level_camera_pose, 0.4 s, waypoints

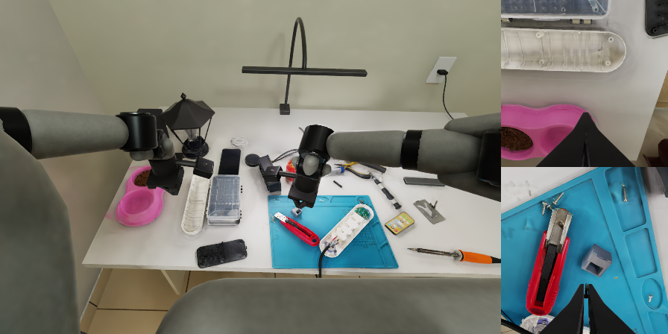R 142 573 399, -2 100 -1, 37 1 93, 4. L -191 505 389, 0 100 0, 2 0 -100, 0. Base. Camera 639, 1 73 69, 100 -1 0
R536643350498600499537501593004 L452626347500600500502500400000 B500500500

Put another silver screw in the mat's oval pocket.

R552644362499600501528500596000
